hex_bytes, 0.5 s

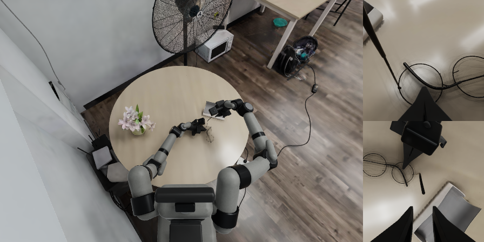R 192 1032 621, -42 90 5, -42 -25 88, 21. L 135 1186 590, 86 51 3, 3 1 -100, 0. Camera 1201, -2 87 49, 100 2 0

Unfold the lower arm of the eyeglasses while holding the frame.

81A7008F57538BFC49D1C7FF7F67FE800800800FFF
